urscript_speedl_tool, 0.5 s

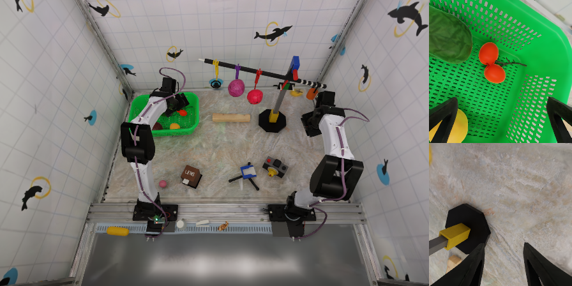R 397 778 521, 11 91 41, 28 36 -89, 37. L -221 822 696, 7 85 53, 87 -31 38, 87. Camera 945, -3 87 50, 100 4 0

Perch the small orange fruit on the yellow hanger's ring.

speedl(in_tool([0.000, 0.000, 0.000, 0.00, 0.00, 0.00]), a=5) # right
rq_move(159) # right
speedl(in_tool([-0.001, -0.001, 0.001, 0.01, 0.01, 0.01]), a=5) # left
rq_move(23) # left
